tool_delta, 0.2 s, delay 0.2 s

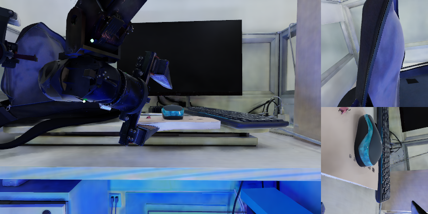R 1 16 419, 53 24 82, 30 -95 9, 87. L -398 -115 547, -22 -8 97, 96 16 23, 5. Camera 131, 0 4 100, 100 0 0

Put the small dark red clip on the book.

R498476506489507476501 L500500500500500500495
